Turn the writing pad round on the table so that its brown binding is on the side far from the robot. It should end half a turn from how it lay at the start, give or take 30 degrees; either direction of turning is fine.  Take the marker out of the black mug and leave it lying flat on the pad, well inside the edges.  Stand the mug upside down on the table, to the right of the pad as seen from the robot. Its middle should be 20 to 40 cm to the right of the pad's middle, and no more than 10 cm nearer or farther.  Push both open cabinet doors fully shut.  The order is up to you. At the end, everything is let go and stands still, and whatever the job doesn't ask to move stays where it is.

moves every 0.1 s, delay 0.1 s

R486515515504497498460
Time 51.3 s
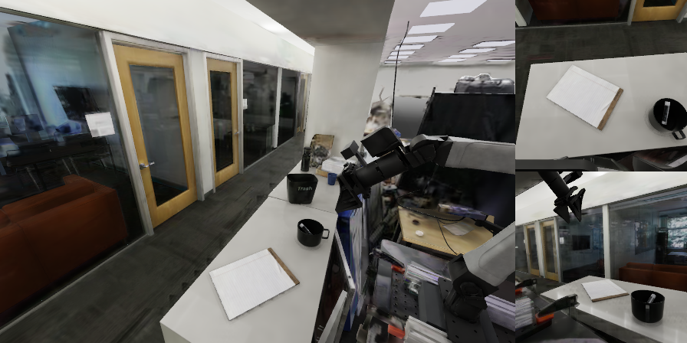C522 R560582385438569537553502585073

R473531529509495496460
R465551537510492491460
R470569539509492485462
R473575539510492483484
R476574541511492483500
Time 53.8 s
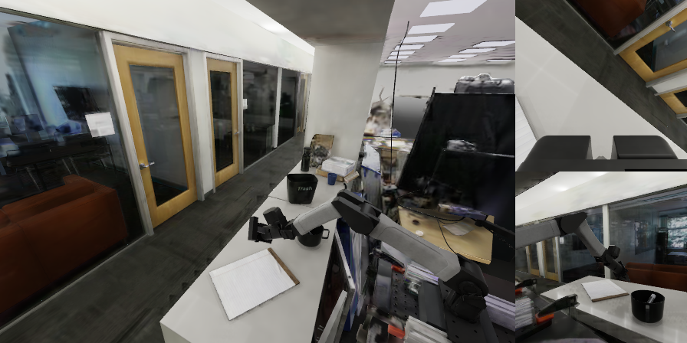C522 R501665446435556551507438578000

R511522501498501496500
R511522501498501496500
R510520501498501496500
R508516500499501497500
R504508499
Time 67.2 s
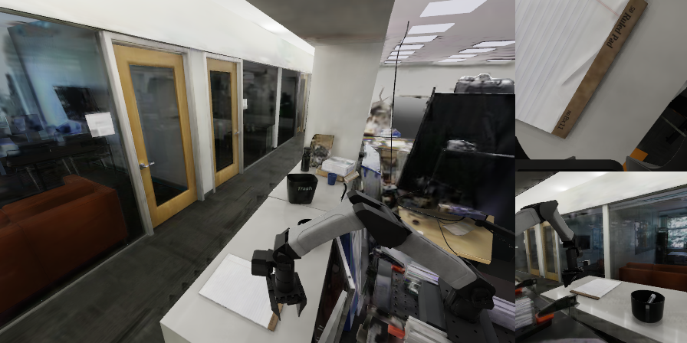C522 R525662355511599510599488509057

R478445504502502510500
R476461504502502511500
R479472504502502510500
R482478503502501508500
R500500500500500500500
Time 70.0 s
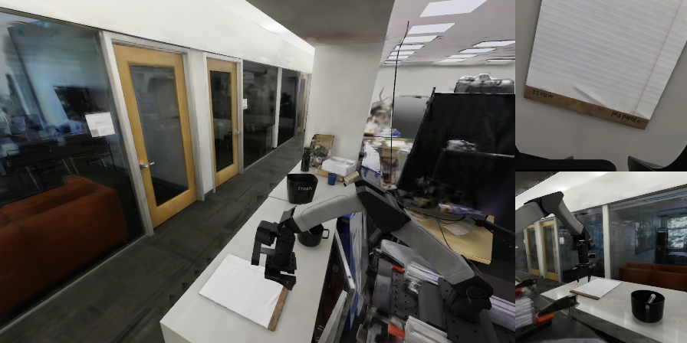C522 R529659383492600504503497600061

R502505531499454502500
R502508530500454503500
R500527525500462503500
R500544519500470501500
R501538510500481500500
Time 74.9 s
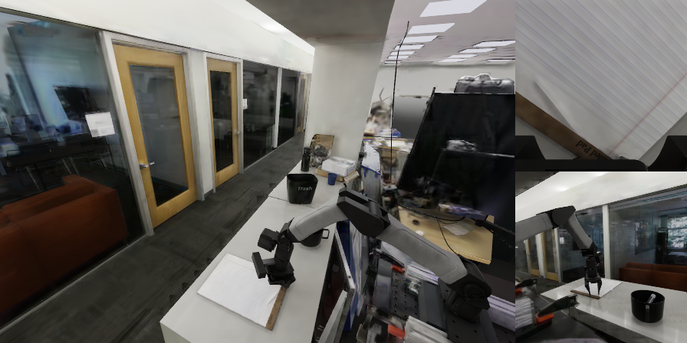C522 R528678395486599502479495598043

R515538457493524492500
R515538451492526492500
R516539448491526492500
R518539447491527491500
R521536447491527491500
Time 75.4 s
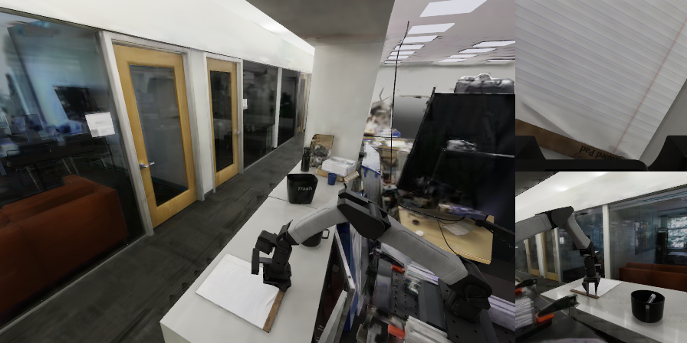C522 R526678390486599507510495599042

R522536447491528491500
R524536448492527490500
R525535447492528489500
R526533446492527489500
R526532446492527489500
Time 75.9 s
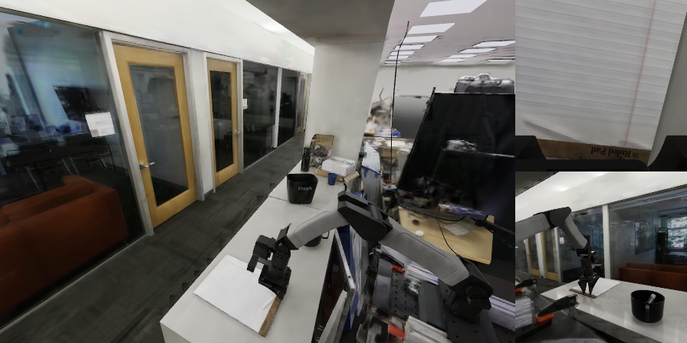C522 R524678381488599509542497591042

R528533450493527489500
R529531451493528489500
R529530451494527488500
R528531450494527488500
R528529451494527488500
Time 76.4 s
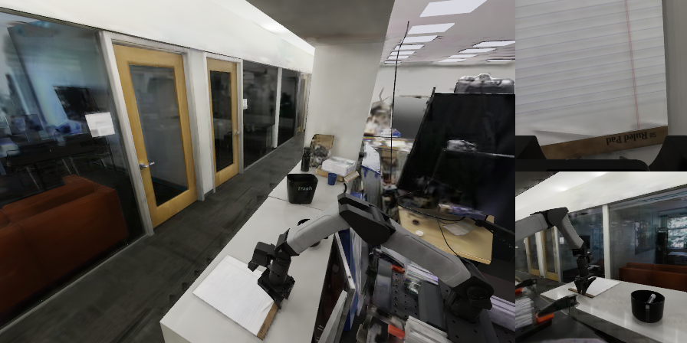C522 R523679372492599511569498572042

R529530453495527488500
R529530456495527488500
R529531455495527488500
R529531454496527488500
R529529454496526488500
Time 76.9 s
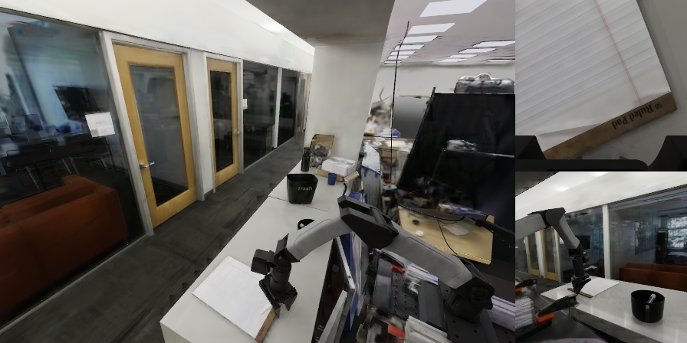C522 R522679364496599511589498545042

R528528456496526489500
R524525465498527490500
R515512475499520495516
R503498482501512500516
R501482482500506501509
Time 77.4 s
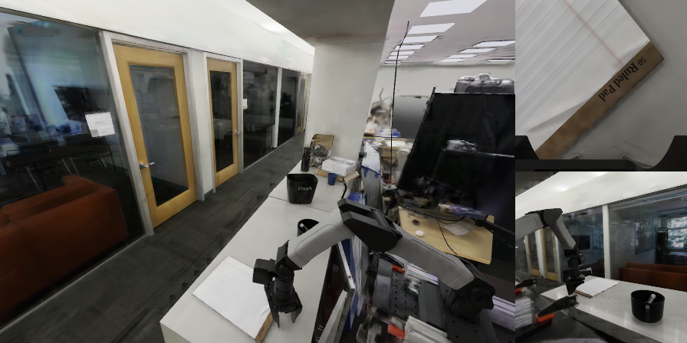C522 R524680357502599512598495519059

R502465484
R506453489
R507452492
R510456492
R512461492500500496500
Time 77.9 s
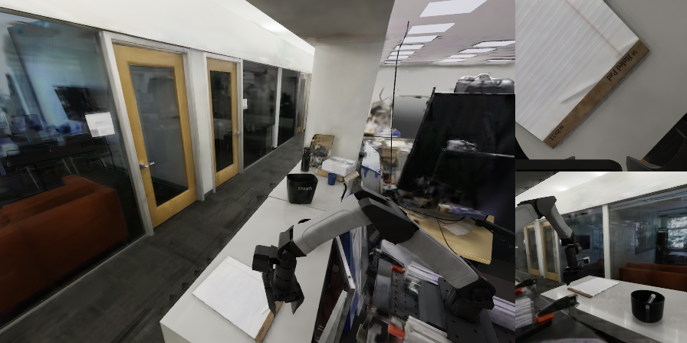C522 R521660355499599512599499517058

R508477493500500497500
R502491494
R501502494
R504507493
R500500500500500500500
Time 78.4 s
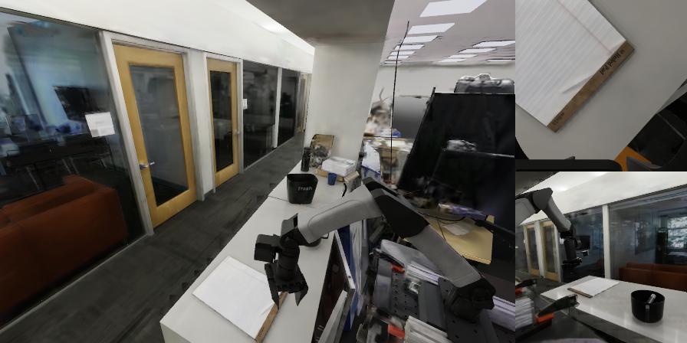C522 R522653355500599512599498517058

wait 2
R500500498
R500500498
R500500498
R500500498
hold
R501504506500486500500
R501507514501473499500
R502511518501461499500
R504516524501456498500
R510522526501454495500
R513527525501453493500
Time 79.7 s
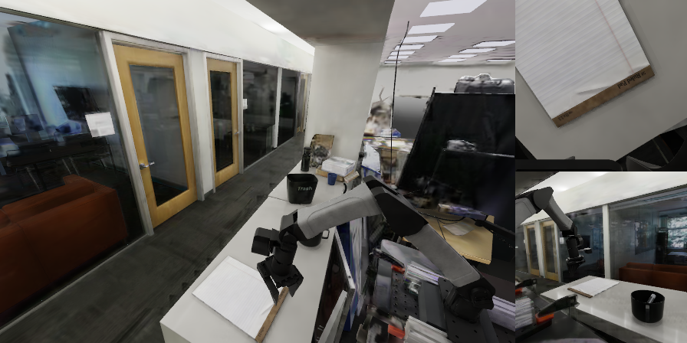C522 R520651361490599512584502555058

R513532523501452493500
R514534522501451493500
R513533522501451493500
R513532523501451493500
R511532524501451494500
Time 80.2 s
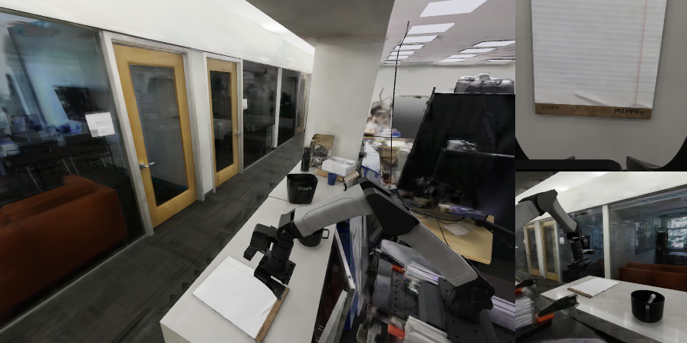C522 R521656370486599507539499592058

R511532524501451494500
R511533524501451494500
R511534523501451494500
R510544521500455494500
R510554519500458494500
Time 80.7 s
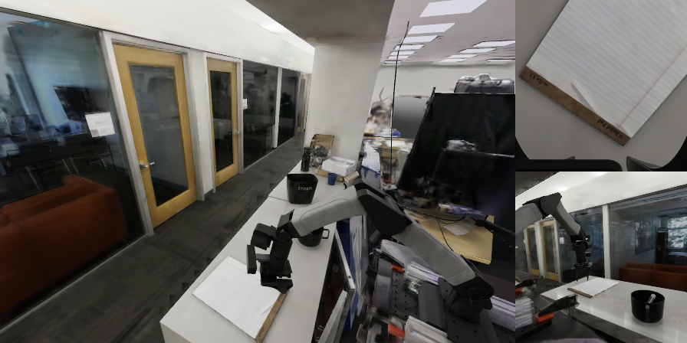C522 R521660379485599501482496598058

R511548512500471494500
R513537505499482494500
R511525501498491495500
R511522500498496496500
R511522500498498496500
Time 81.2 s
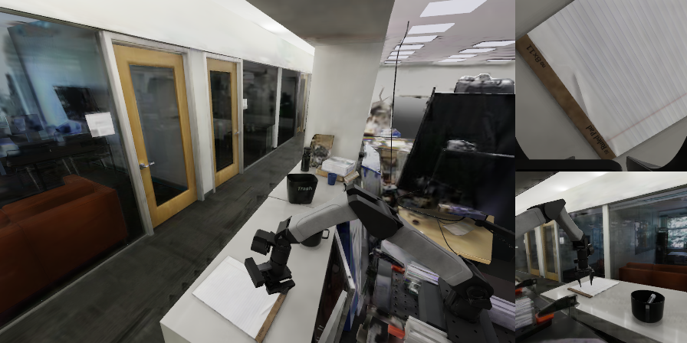C522 R521667382486599498458496591058

R512522500498500495500
R513520499498500495500
R510515499499500496500
R505506500
R502501499
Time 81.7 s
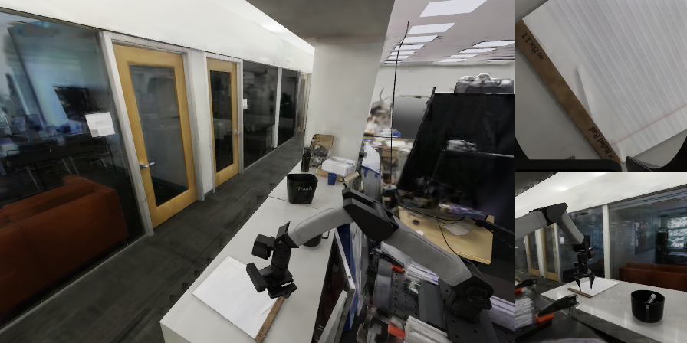C522 R523672382489599496457499590058

R502501499
R502501499
R502501500
R502501500
R502501499
R502501500
R502501500
R502501499
R502501500
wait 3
R501505501
R501511502
R501516502
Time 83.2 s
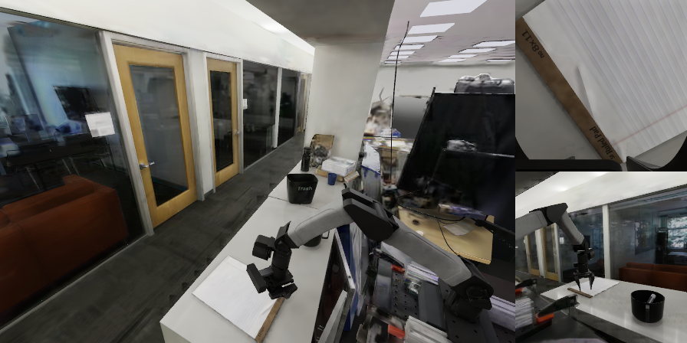C522 R523673382489599497457498590058

R502520501
R503520501
R501518501
R502515501500501499500
R504516500
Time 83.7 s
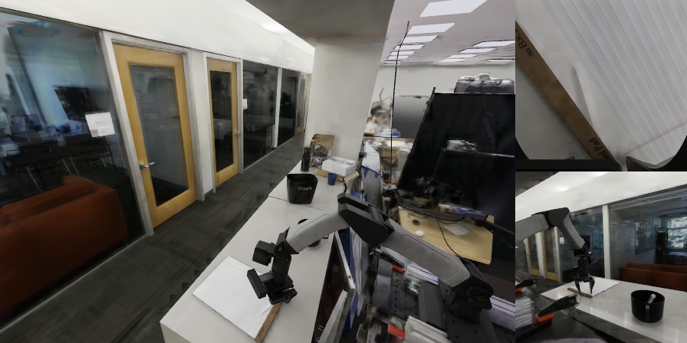C522 R524679382490599496457499590058

R505519500499502498500
R507521499499504497500
R508523499499508497500
R510525498499512496500
R511526498499515496491
R513526498499517495491
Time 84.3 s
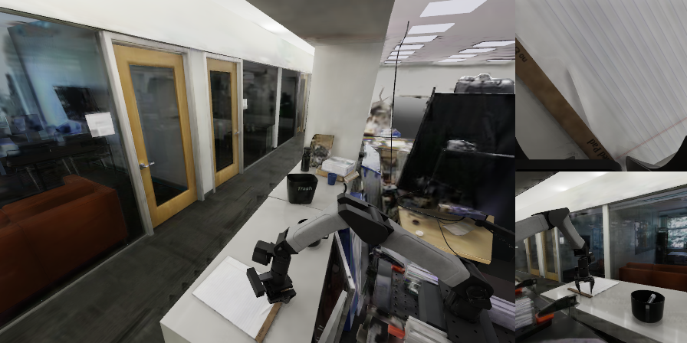C522 R523679383489599499465497594051

R514526496498518495493
R515526493497520495500
R516526490496521494500
R517524486495522494500
R518524480495526494500
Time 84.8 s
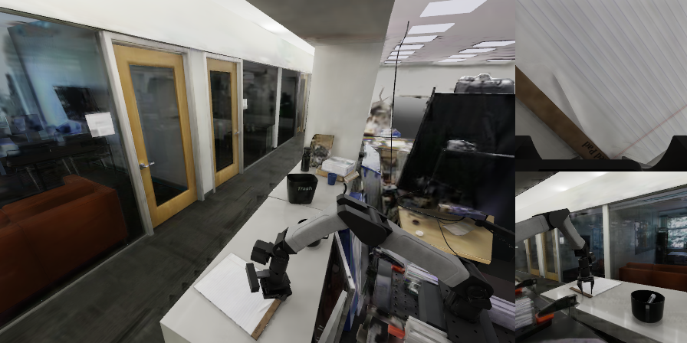C522 R523679383488599503481494598045

R519523475494529494500
R519523470493531494500
R519523467492532494500
R520522464492533494500
R520522461492533494500
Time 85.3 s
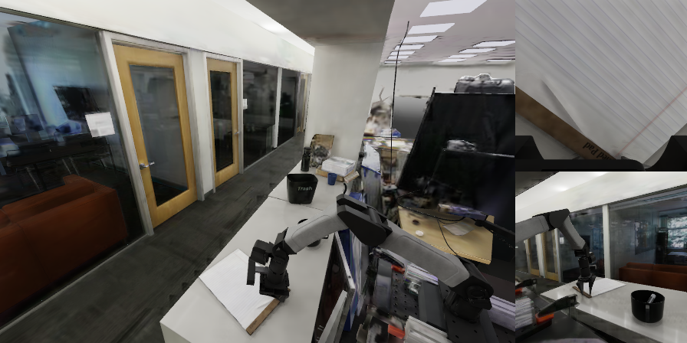C522 R523679382489599508512493599045

R520520458492533493500
R519519457492533493500
R518517456492534494500
R517517456492534495500
R517514456492534495500
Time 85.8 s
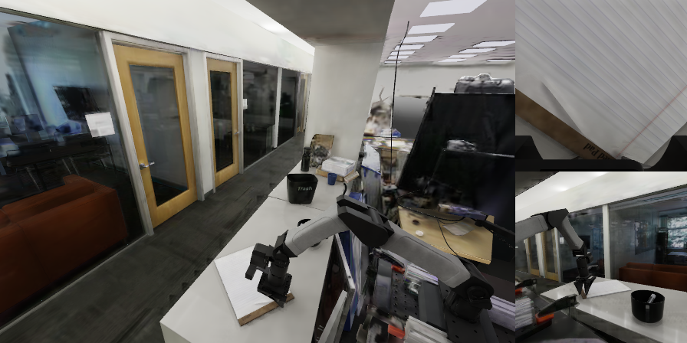C522 R525679376493599512544492589045

R516514457492533495500
R514515459493533495500
R513515459493533495500
R513514456494538495500
R513514457494536495500
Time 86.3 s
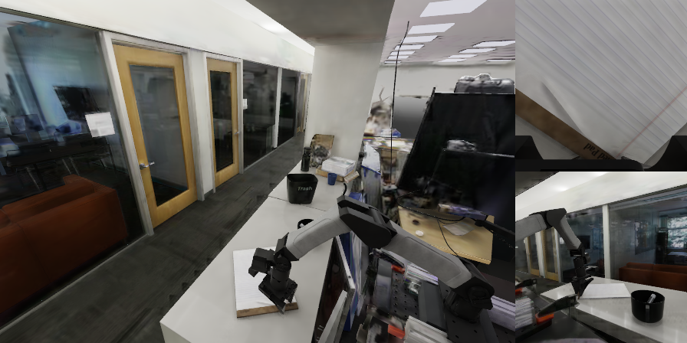C522 R526679369498599513571492570045

R512512459494535495500
R511512462495534495500
R510512463496533496500
R509512465497533496500
R509512467497533496500
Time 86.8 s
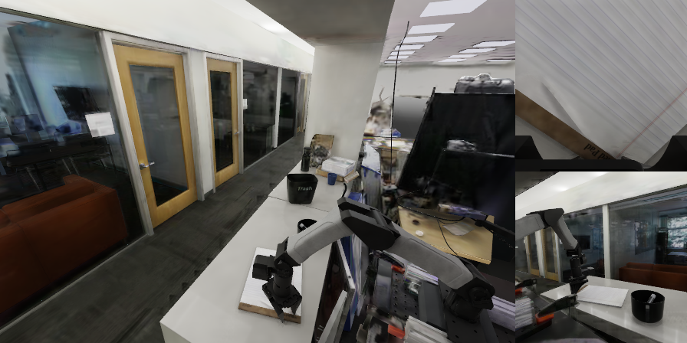C522 R526679361503599513591492541045

R508510467497533496500
R497497476499525501513
R485484484500517506513
R487467487500510506507
R489450489500505505500
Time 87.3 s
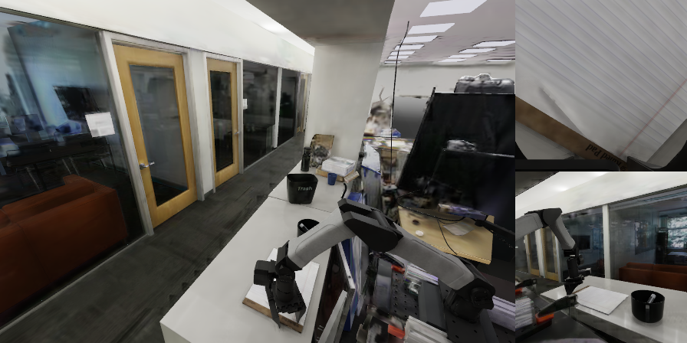C522 R526679357507599512598491515059

R486433491500502506500
R481426493500501508500
R480425494500500508500
R481429494500500508500
R479447494500500509500
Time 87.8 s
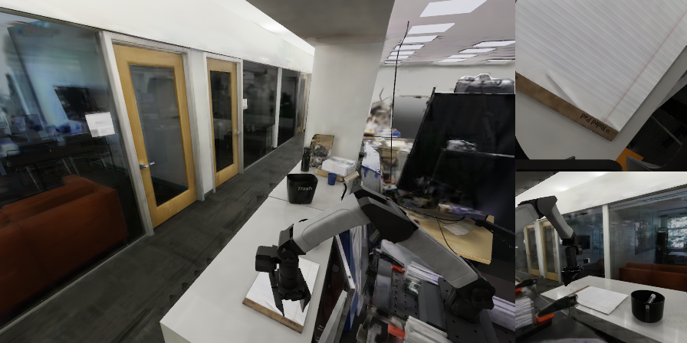C522 R528660356510599512598488513058

R478462495500500509500
R481475494500500508500
R485480494500500507500
R500500500500500500500
R500500500
hold
R498499497
R497499497
R497499497
R497499498
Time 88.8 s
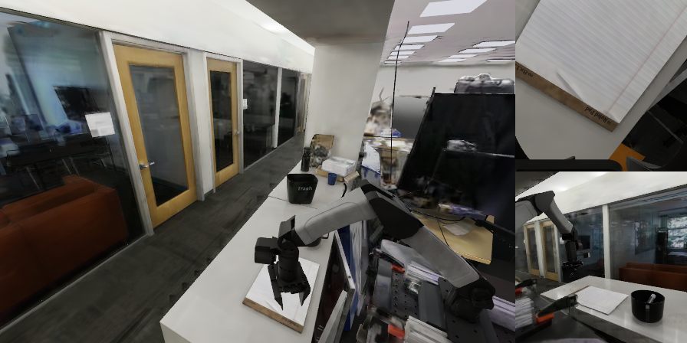C522 R526656356508599512599490513058

R496497498
R496497499
R496497500
R497498500
R498499500
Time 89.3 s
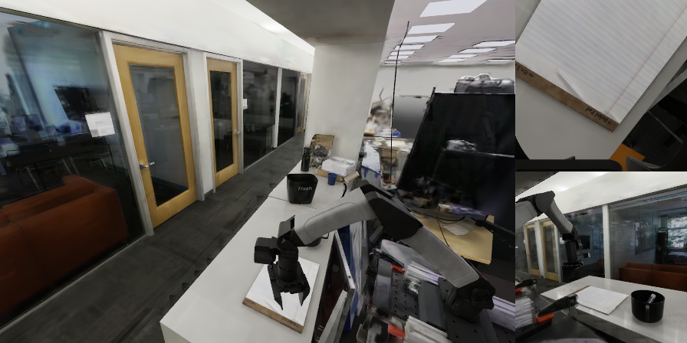C522 R526656356508599512599491513058

hold
hold
hold
R508500513501495500460
R515500526502490500460
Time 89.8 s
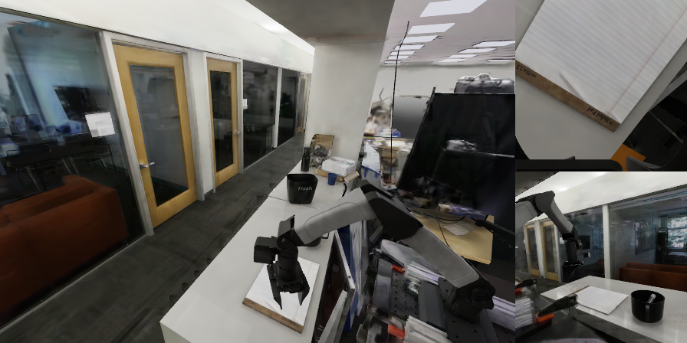C522 R526656357507599512599491514043

R523499536503486499460
R521496534503489499478
R519489538505487501500
R516484539506485503500
R520483543506483502500
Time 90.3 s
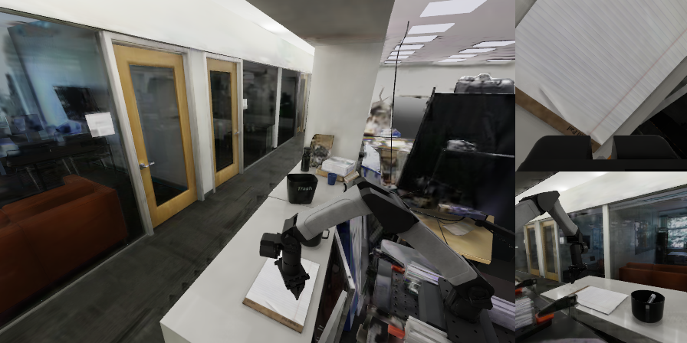C522 R533659367508599513595489528000

R517483537505486501500
R519485538506485501500
R520486539506484501500
R523485543506483501500
R519485536506486501500
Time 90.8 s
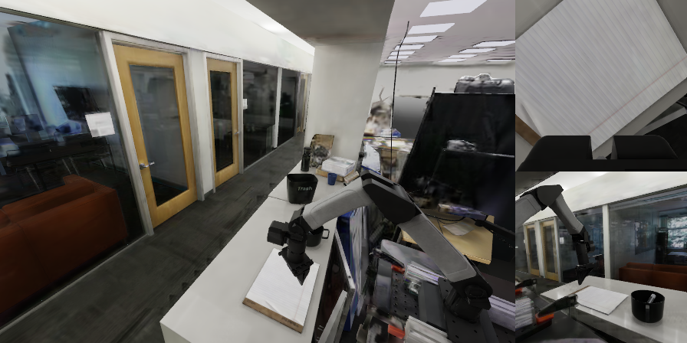C522 R540659381504598517589488544000

R520484537506485501500
R520485537506484500500
R523485542506483500500
R520485536506486500500
R521485536506486500500
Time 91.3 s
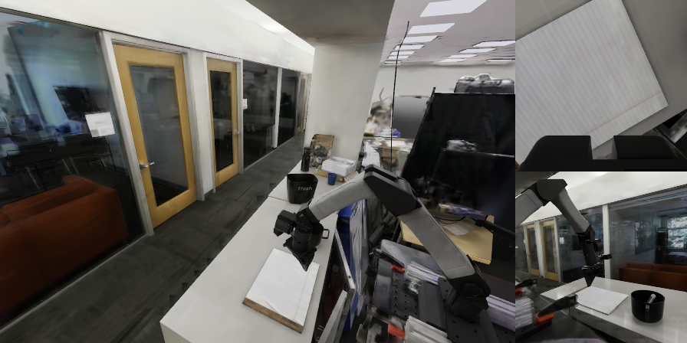C522 R547659395501598521581487558000

R520485537506484500500
R523485542506483500500
R520485534505486500500
R521485534505485501500
R520485535505484501500
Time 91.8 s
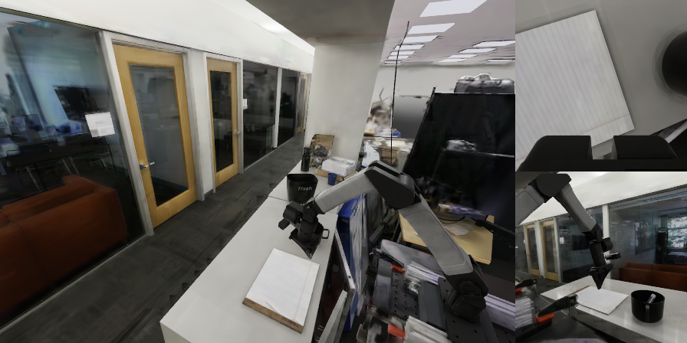C522 R554658409498597525570484570000

R522485539505482501500
R519485532504486501500
R518490530504485501500
R517496531505484501500
R518500533505484501500
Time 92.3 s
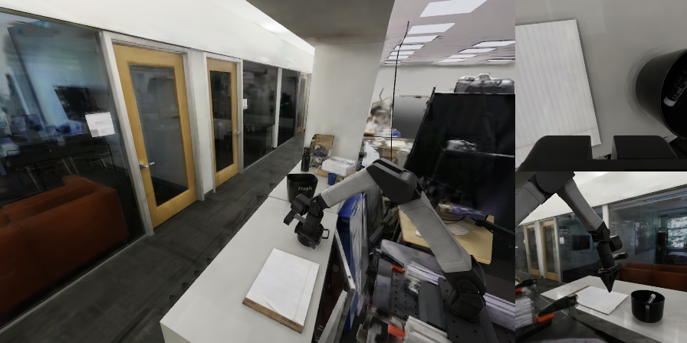C522 R560658422492596528557481580000

R518501523503488499500
R514511511501492498500
R508519501500494498500
R507525497499496499500
R510526493497498498500
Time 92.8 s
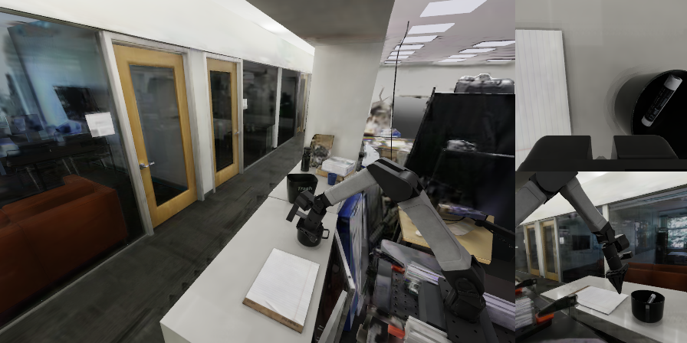C522 R563661430488594532549478584000

R510523493497499498500
R509519495
R508516496
R509515496
R509515496
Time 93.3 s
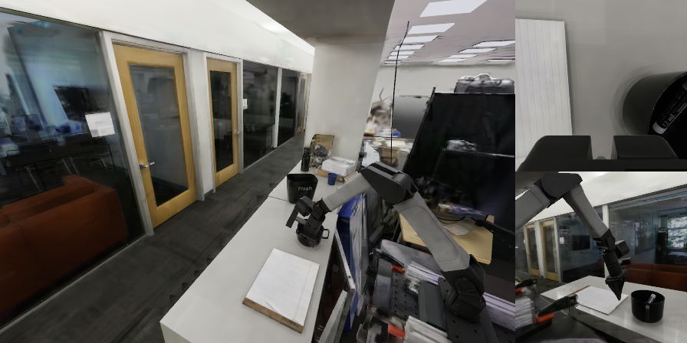C522 R563666430488594531548478585000

R509515496
R509513496
R509509496
R509507497
R509506497
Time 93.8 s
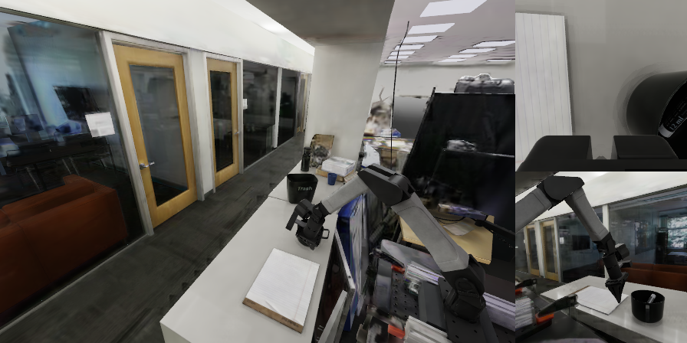C522 R563669430488595530548479585000

R509506496
R509506497
R508505497
R504502499
R502501499
hold
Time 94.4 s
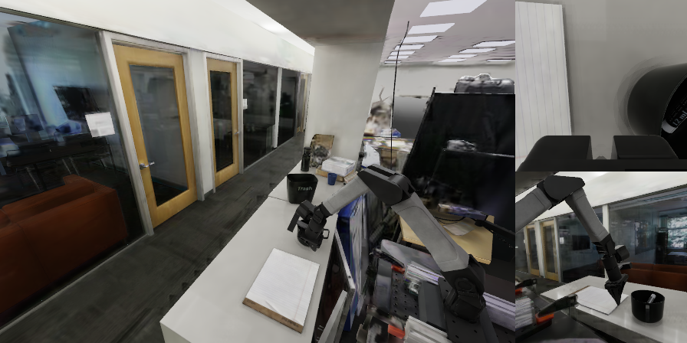C522 R565670429489595529548479585000

hold
hold
hold
R499505501
R499513501
R500519500
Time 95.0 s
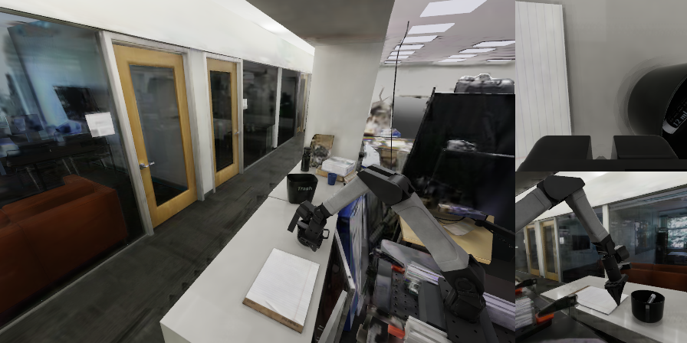C522 R565671429488595530548479585000

R502521498
R501518499
R499515501
R498514501
R498514501
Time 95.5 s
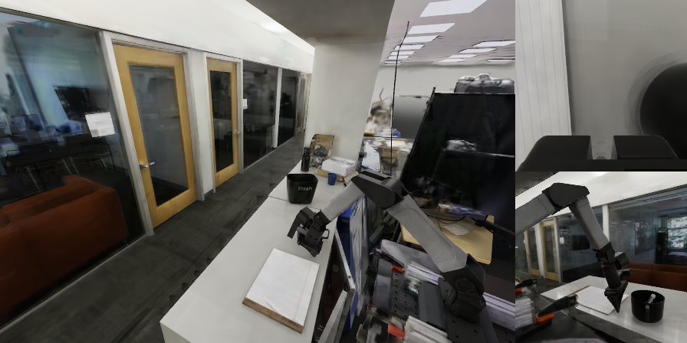C522 R566679428490595529548479585000

R499514501500500499500
R500514500
R500513497499499499500
R500513493498499498500
R499513488498498498500
R498513483498497497500
R497511475498495496500
R494509466497493496500
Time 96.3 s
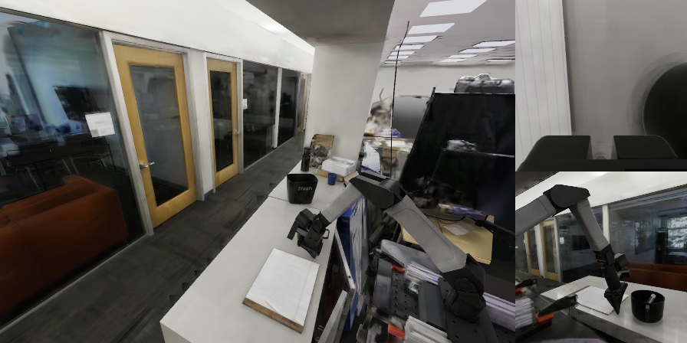C522 R566680428491595531547477585000

R492506453496491497500
R490504440494489499500
R488501432493488499500
R486501434493488499500
R484502437493489499500
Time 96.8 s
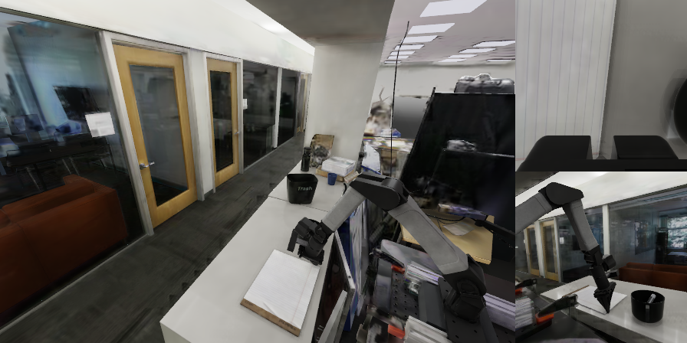C522 R564680413493595532533473590000

R483504439494489500500
R485503453494492501500
R485504451492491501500
R485505446492490501500
R486504450491492501500
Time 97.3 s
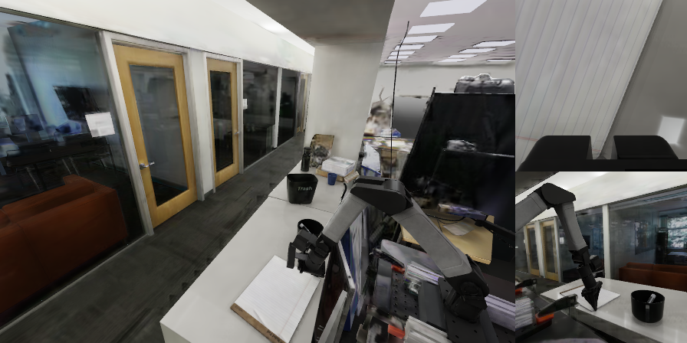C522 R561680401493594532521470593000

R484506445490490501500
R482508442489489500500
R485507448489491501500
R483506444489490500500
R483506442488489500500
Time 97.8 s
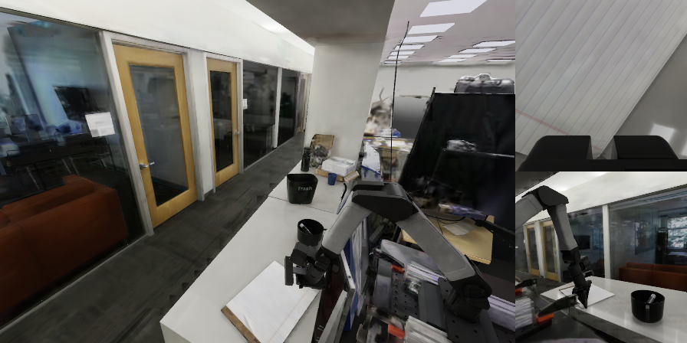C522 R557680390493595532508469595000

R485506449489491500500
R483505447488490499500
R483506445488489497500
R476491454489492501500
R472476469492495506500
